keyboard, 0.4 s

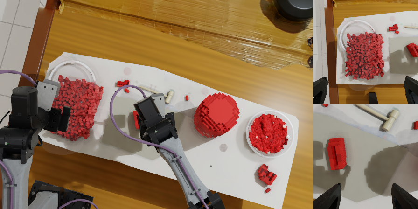R 4 1348 163, -1 97 26, 99 -1 11, 59. L -292 1157 187, 12 87 47, 96 1 -27, 90. Camera 1479, 0 99 16, 100 0 0

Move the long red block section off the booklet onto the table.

R> a29 f21 w13 k1 q2 x1
